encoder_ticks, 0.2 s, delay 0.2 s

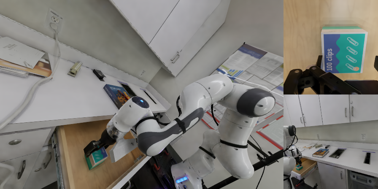R joints 38 34 8 -122 -14 157 57, 388 420 -103, 3 2 -100, 0 100 2, 88. Camera 241 692 356, 46 -84 -29, -59 -53 60
2480,2433,2142,655,1886,3834,2691,88

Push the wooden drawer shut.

2568,2181,2142,418,1827,3837,2853,88
